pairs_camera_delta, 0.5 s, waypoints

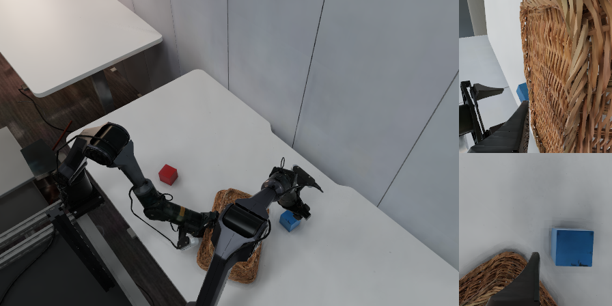R 194 170 1172, 22 45 87, 66 59 -47, 78. L -30 245 1153, 86 40 33, -49 43 76, 98. Camera 1121, 0 -63 -78

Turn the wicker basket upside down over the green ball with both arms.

R: position x=+4 y=+7 z=+2 rotation rx=-0.2 ry=+0.6 rz=+0.3 grip=-1 | L: position x=-56 y=-13 z=+4 rotation rx=+0.7 ry=-2.8 rz=+2.6 grip=+1
